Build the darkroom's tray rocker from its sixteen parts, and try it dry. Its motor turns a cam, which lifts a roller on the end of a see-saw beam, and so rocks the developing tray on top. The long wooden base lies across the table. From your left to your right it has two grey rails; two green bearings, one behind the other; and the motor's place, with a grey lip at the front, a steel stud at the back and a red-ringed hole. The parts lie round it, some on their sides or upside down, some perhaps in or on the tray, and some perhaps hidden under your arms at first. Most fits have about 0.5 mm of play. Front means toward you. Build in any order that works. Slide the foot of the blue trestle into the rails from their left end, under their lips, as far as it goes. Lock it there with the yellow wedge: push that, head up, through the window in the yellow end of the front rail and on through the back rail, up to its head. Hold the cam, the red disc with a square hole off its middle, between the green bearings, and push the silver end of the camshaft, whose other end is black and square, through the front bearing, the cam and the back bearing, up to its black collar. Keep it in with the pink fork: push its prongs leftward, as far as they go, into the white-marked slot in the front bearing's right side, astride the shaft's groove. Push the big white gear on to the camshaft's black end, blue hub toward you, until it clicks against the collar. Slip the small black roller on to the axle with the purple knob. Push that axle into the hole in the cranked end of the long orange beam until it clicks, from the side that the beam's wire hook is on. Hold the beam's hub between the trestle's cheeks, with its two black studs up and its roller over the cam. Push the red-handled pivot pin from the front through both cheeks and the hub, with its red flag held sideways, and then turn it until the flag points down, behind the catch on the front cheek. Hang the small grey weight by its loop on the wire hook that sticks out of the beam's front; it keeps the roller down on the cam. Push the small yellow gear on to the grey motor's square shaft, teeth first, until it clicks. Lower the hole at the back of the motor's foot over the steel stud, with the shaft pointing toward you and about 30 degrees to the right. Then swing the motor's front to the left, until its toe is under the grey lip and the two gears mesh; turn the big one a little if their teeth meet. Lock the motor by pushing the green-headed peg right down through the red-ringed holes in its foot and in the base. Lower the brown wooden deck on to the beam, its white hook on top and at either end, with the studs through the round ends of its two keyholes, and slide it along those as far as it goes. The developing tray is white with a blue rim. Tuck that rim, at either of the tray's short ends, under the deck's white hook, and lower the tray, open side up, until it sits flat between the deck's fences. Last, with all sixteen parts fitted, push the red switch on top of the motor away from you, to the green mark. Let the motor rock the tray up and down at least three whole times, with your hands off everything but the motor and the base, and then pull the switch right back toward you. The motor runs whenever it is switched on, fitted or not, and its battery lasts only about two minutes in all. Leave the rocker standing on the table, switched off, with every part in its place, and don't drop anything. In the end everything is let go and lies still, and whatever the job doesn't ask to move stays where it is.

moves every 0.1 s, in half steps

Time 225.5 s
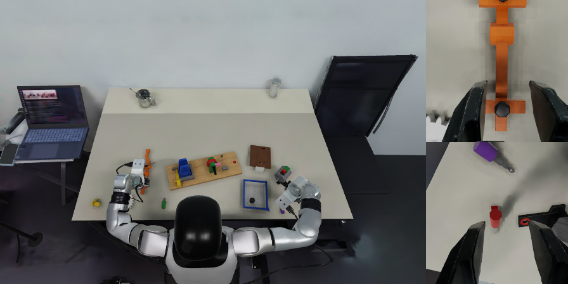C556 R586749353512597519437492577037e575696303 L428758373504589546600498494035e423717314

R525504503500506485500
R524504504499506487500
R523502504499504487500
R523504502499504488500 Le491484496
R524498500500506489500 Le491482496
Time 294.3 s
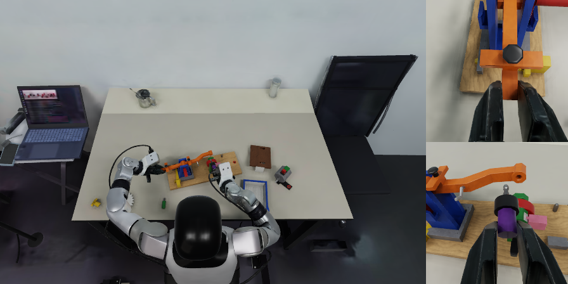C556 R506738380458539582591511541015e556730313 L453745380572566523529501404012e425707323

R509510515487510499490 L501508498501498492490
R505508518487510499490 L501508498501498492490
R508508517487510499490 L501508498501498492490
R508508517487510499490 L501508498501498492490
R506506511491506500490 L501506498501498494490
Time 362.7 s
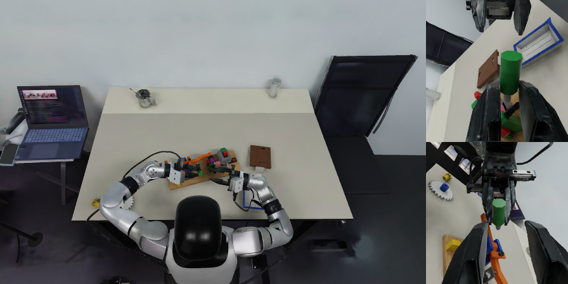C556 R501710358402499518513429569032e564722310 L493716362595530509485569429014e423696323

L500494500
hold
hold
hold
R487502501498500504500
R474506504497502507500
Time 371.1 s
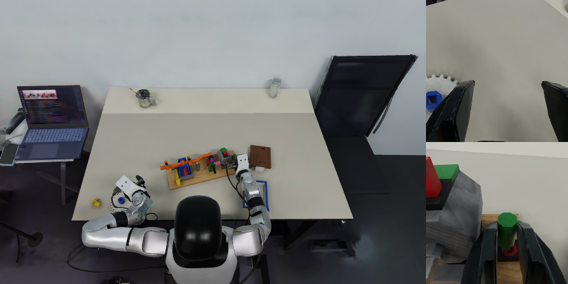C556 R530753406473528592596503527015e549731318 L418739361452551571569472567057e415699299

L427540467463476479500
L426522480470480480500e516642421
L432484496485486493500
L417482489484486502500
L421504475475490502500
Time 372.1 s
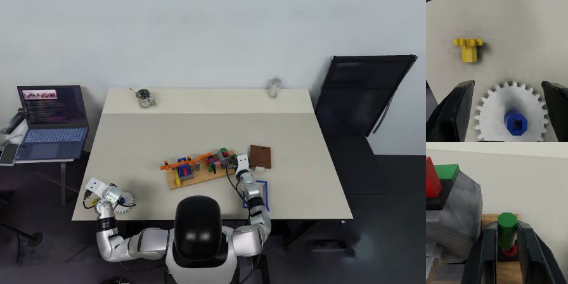C556 R530753406473528592596503527015e549731318 L392750351454582535547489588057e420723295

L462522478485496500500
L466522487488498501500
L465522486489498504500e505506518
L470520489489498504500e508510521
L473518488490498502500
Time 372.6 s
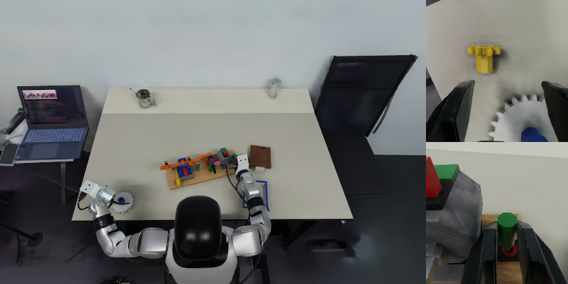C556 R530753406473528592596503527015e549731318 L387755350456585530545492589057e421723298

L473512486489500504500
L479512488491500505500
L480508491493500506500e503504512
L482508492493502506500e504504515
L482506492494500504500
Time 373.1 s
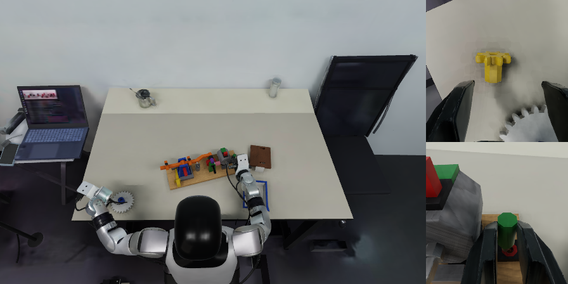C556 R530753406473528592596503527015e549731318 L383758349456586527544494590057e422724301

L485504489491500505500
L492502494494502504500
L494498495495502506500
L493496497495502506500
L494496495495502506500
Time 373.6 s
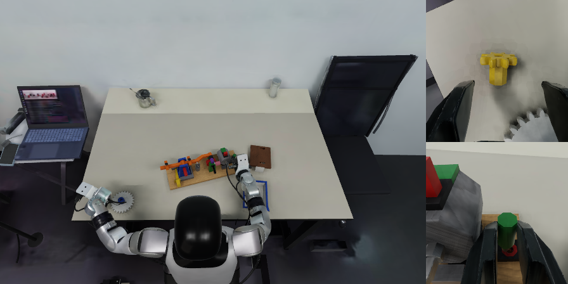C556 R530753406473528592596503527015e549731318 L383759349457586526543495590057e422724301

L494496495496502505500
L495496496
L496498498
hold
hold
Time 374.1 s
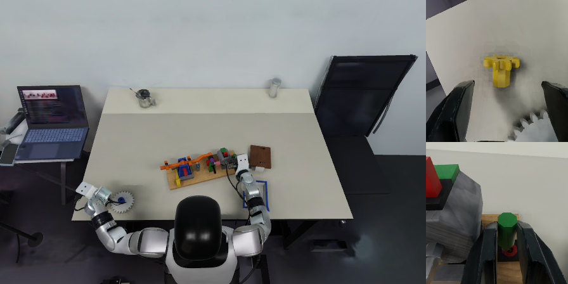C556 R530753406473528592596503527015e549731318 L382758348455586524544497590057e421723301

hold
hold
R502498501 L488514501500498504500
R504498502 L479524504501498507500
R504498502501500498490 L475526502501496507500
R505498502 L479526502
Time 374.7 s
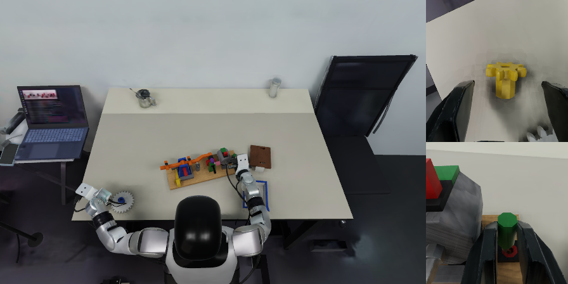C556 R530753406474528592596503527015e549731318 L379762348453585524544499590057e421723302

R506498501 L482520505
R506498501 L484518506501498503500
R506498501503498499490 L487516505
L492510503
L492508503
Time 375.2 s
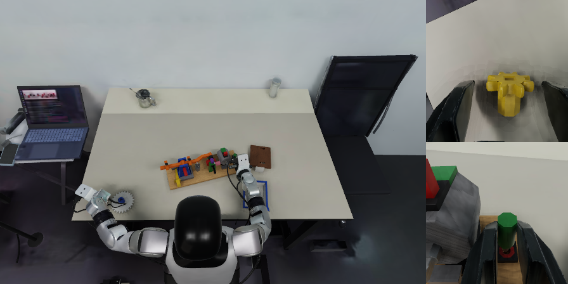C556 R530753406473527592596502527015e549731318 L377766349452584524543499590057e421722303

L491508505
L489512504
L492510503
L495504502
hold
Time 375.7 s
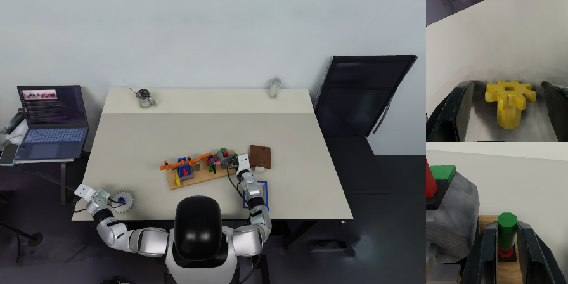C556 R531753406473527592596502528015e549731318 L375767350451584525543498590057e421722305

L500504500499498502460
L500504500499498502460
L500504500497498501460
L504504502498500499465
L504504502501500498466
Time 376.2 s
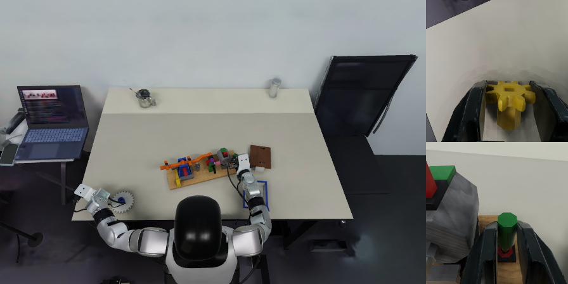C556 R531753406473527592596502528015e549731318 L375767350450583524542499591035e421722305

L504504500501500498466
L503502499
L503502499
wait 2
R499502502 L512474503500504500490
R499502502 L522446505503506499490
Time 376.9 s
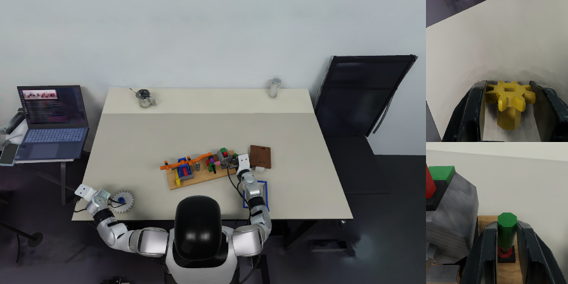C556 R531753406473527592596502527015e549731318 L376766349451584523543501590035e421722304

R497504501 L526426512506508501490
R496504498 L542430523515514500490
R496504498 L558444528519518502490
R498504499 L572452530522520501490
R498506499 L548462526517514501490
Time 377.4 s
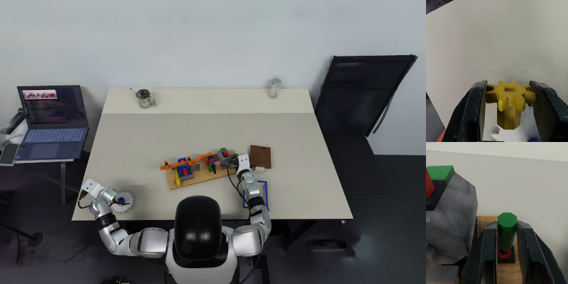C556 R531753406473527593596502527015e549731319 L387756353454582535552493585035e423726300

R498506499 L548460524517514501490
R497504501 L556462523517518501490e522526501
R497504501 L574458527522522499490e526530501
R498504499 L548466520517516501490
R498502499 L546462521517516501490
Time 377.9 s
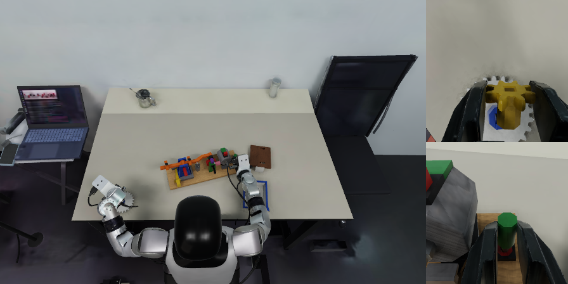C556 R531754406473527592596502527015e549731319 L399750357460577549562484577035e427731299

R498502499 L558466522519518497490
R500504500 L574464525522522495490
R500506500 L579462525522524495490
R500506500 L581462525524524495490
R500506500 L577466524522522495490e497500483
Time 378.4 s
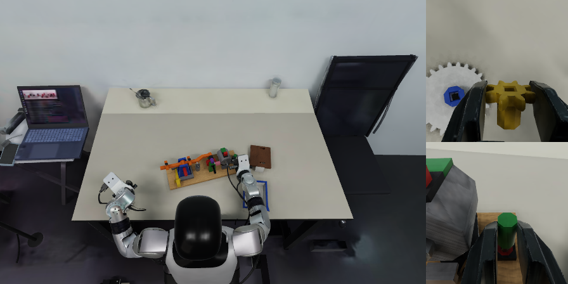C556 R531754406473527593596502527015e548731319 L414743361471570565572471563035e430734299

R500506500 L577466524523522493490e490494478
R500506500 L578462526524524491490
R500506500 L577462528523524488490
R500506500 L574462525523524488490
R500506500 L578464522523524488490
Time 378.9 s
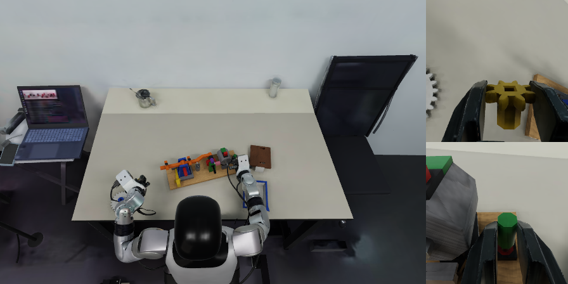C556 R531755406473526593596502528015e548731319 L430737366486559580579458544035e429733296

R500504500 L570468520521520488490
L572468521521522488490e507504510
L573466522524522487490e508506510
L564470518522518490490
L563468520523518488490
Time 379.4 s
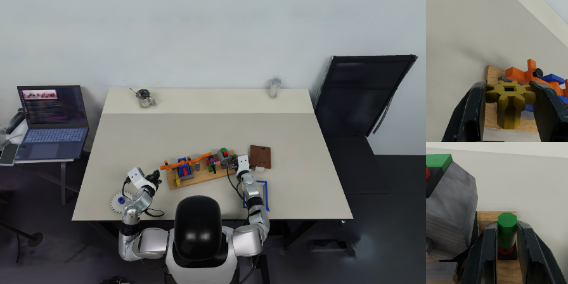C556 R531755406473527593596502528015e548731319 L445731370505546588580445524035e432735298

L570466520525520487490
L560470518523518488490
L562470517524518487490
L568466520524518485490
L560470518521516488490
